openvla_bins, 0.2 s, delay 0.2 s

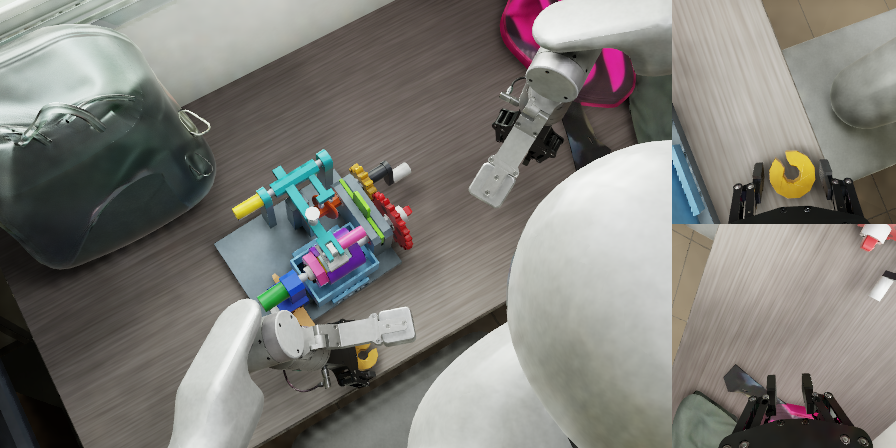R 246 -100 1125, 0 32 95, -87 -47 16, 24. L 36 188 1204, 49 18 85, 21 93 -31, 53. Camera 1220, 0 -32 -95

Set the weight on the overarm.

128 128 128 128 128 128 86 128 128 128 126 128 127 49
